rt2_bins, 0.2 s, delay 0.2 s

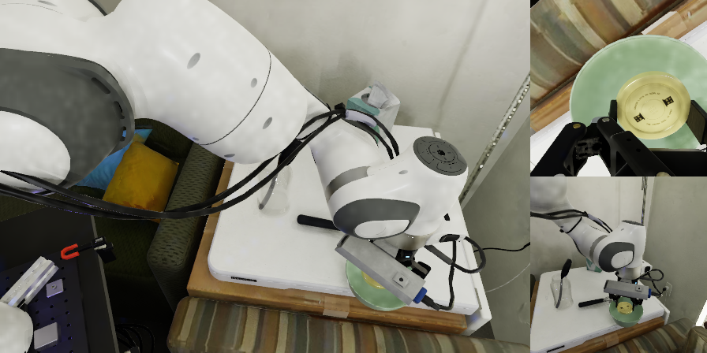R 690 -166 90, 4 2 -100, -34 94 1, 66. Camera 343 -363 739, 29 60 -74, 90 -43 0

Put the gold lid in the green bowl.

0 128 128 123 130 128 127 179
